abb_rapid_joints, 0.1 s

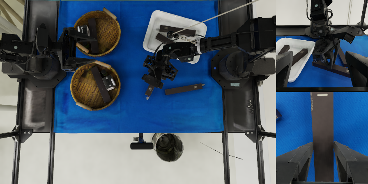R joints 0 10 23 19 52 -74, -47 -83 64, -23 10 -97, 47 88 -2, 26. L joints 0 -54 68 1 -15 -2, -3 172 300, -1 -100 2, -100 1 0, 70. Camera -235 11 958, 12 -1 -99, 0 -100 1
T_ROB_R: MoveAbsJ [-0.3,10.1,23.2,18.9,52.4,-73.6], vmax, fine, tool0;
T_ROB_R: g_MoveTo 25.7;
T_ROB_L: MoveAbsJ [0.0,-53.8,67.9,1.2,-14.9,-1.5], vmax, fine, tool0;
T_ROB_L: g_MoveTo 69.8;

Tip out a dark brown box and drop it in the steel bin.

T_ROB_R: MoveAbsJ [-0.4,6.8,20.8,17.7,56.4,-71.7], vmax, fine, tool0;
T_ROB_R: g_MoveTo 0.0;
